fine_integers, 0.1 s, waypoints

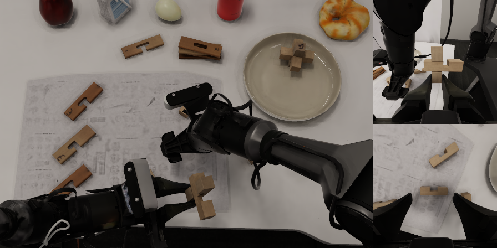R 287 6 51, 24 11 -96, 37 -93 -1, 90. L 154 20 148, 28 -89 -35, -95 -30 0, 19. Camera -1 26 859, 37 0 -93, 4 -100 1
28678,635,5114,-30034,-5676,-3977,8996,15425,1974,14754,17245,-12654,11954,1870

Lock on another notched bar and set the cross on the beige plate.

29398,703,3276,-30173,-5347,-3906,9082,15410,1938,14762,17224,-12654,11962,568
